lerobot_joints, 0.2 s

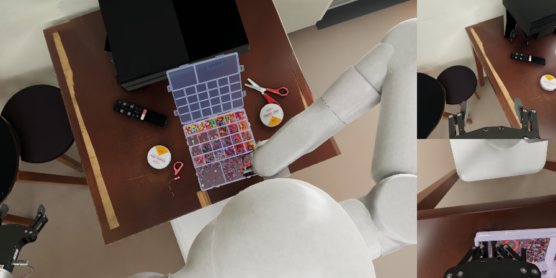R joints 84 32 -130 -130 -23 21 59, 167 -99 11, 0 0 -100, 8 100 0, 4. L joints 52 32 -77 -126 -31 44 -69, 256 433 284, 75 -30 -59, -37 -93 -1, 71. Camera 132 61 1108, 15 -6 -99, -36 -93 0
{"right_j1.pos": 83.8, "right_j2.pos": 31.7, "right_j3.pos": -130.4, "right_j4.pos": -129.8, "right_j5.pos": -23.5, "right_j6.pos": 20.7, "right_j7.pos": 58.9, "right_grip.pos": 6, "left_j1.pos": 51.6, "left_j2.pos": 31.7, "left_j3.pos": -77.2, "left_j4.pos": -125.5, "left_j5.pos": -30.7, "left_j6.pos": 44.4, "left_j7.pos": -68.8, "left_grip.pos": 100}

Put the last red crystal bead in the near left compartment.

{"right_j1.pos": 83.3, "right_j2.pos": 32.1, "right_j3.pos": -130.0, "right_j4.pos": -129.7, "right_j5.pos": -23.8, "right_j6.pos": 20.8, "right_j7.pos": 59.2, "right_grip.pos": 0, "left_j1.pos": 51.6, "left_j2.pos": 31.7, "left_j3.pos": -77.2, "left_j4.pos": -125.5, "left_j5.pos": -30.7, "left_j6.pos": 44.4, "left_j7.pos": -68.8, "left_grip.pos": 100}
